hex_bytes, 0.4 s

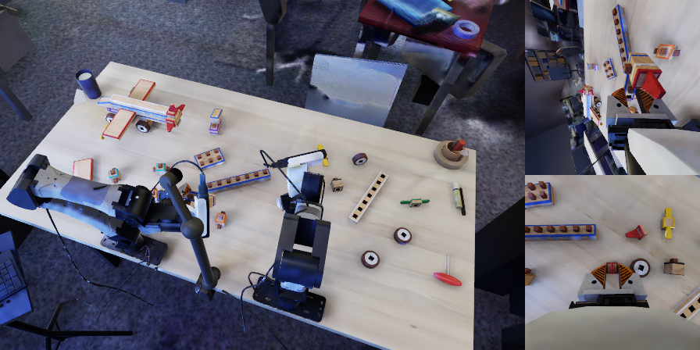R 97 1016 554, -17 77 62, 96 -1 28, 30. L -232 926 510, 27 63 73, -5 76 -65, 31. Camera 1037, 0 85 53, 100 0 0

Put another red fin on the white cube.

9077266D18F87D87BEFFF800800800800800800FFF
